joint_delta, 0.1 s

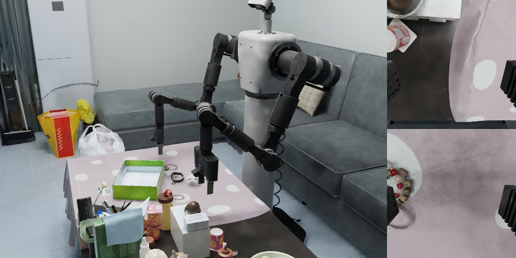R joints -74 95 85 -94 -4 110 21, 483 -238 77, -1 -1 -100, -28 -96 2, 80. L joints -111 -91 102 -108 -6 129 -16, 483 432 191, -1 -2 -100, 2 -100 2, 80. Camera 984 1680 916, -32 -88 -34, -94 34 0

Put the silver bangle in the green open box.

R480573449547449442582500
